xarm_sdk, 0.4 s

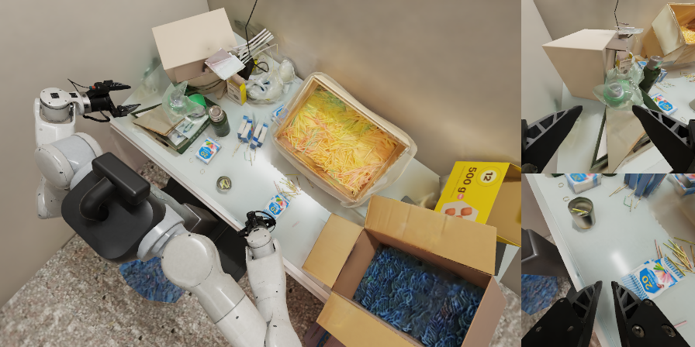R 166 -243 74, 24 38 -89, 85 -53 0, 18. L 252 406 232, 75 -31 -58, -37 -93 0, 82. Camera 153 -295 1231, 16 12 -98, 60 -80 0
right.set_servo_cartesian([166.5, -243.1, 74.4, 180.0, -26.7, 58.2])
right.set_gripper_position(188)
left.set_servo_cartesian([251.7, 406.4, 231.7, 179.6, -54.3, -21.7])
left.set_gripper_position(850)

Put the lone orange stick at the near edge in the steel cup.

right.set_servo_cartesian([141.2, -343.7, 37.5, 179.8, -38.7, 56.3])
right.set_gripper_position(197)
